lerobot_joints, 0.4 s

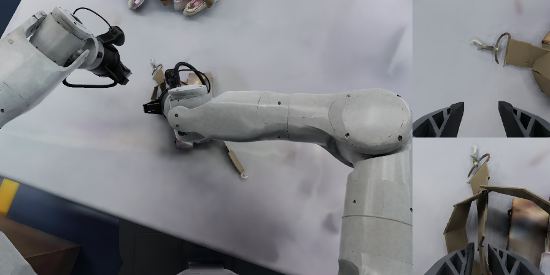R joints -6 -76 -20 -91 138 5 -49, 450 101 53, 42 30 -86, 25 -95 -21, 12. L joints 0 -43 18 -75 -65 47 -29, 529 217 84, 21 -26 -94, -74 -67 1, 32. Camera 149 3 869, 24 -1 -97, 0 -100 0
{"right_j1.pos": -5.9, "right_j2.pos": -75.9, "right_j3.pos": -20.4, "right_j4.pos": -90.7, "right_j5.pos": 138.4, "right_j6.pos": 5.4, "right_j7.pos": -49.2, "right_grip.pos": 15, "left_j1.pos": 0.2, "left_j2.pos": -42.7, "left_j3.pos": 18.0, "left_j4.pos": -75.1, "left_j5.pos": -64.7, "left_j6.pos": 47.3, "left_j7.pos": -29.0, "left_grip.pos": 40}

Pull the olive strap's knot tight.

{"right_j1.pos": -5.9, "right_j2.pos": -75.9, "right_j3.pos": -20.4, "right_j4.pos": -90.7, "right_j5.pos": 138.4, "right_j6.pos": 5.4, "right_j7.pos": -49.2, "right_grip.pos": 0, "left_j1.pos": -0.8, "left_j2.pos": -48.4, "left_j3.pos": 18.5, "left_j4.pos": -72.1, "left_j5.pos": -92.2, "left_j6.pos": 59.5, "left_j7.pos": -4.3, "left_grip.pos": 40}
